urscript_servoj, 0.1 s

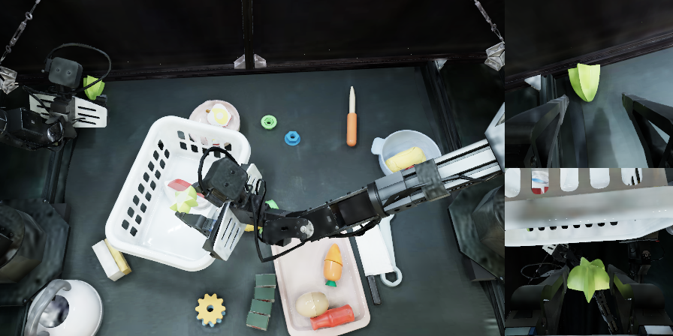R joints 6 19 16 -112 30 131, 28 114 162, 36 86 -36, -91 41 6, 42. L joints 59 4 66 143 40 -154, 339 362 50, 85 -6 -53, -18 -97 -17, 59. Camera -226 4 791, 44 0 -90, -4 -100 -2
servoj([0.1015, 0.3339, 0.2860, -1.9612, 0.5186, 2.2797]) # right
rq_move(80) # right
servoj([1.0338, 0.0674, 1.1440, 2.4990, 0.7031, -2.6832]) # left
rq_move(12) # left

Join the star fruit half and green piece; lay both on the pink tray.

rq_move(123) # right
servoj([1.0601, 0.1029, 1.1262, 2.5265, 0.7177, -2.6981]) # left
rq_move(11) # left
